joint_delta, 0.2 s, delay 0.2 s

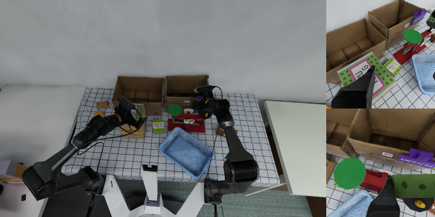R joints 12 84 -75 6 47 -10, 393 -210 252, 59 18 -79, 31 -95 1, 66. L joints -35 62 -57 2 35 -2, 277 105 295, 65 -45 -61, -57 -82 0, 96. Camera -155 -40 1026, 54 3 -84, 7 -100 2

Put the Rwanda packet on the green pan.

R646587371524587445459 L501500502498496501501
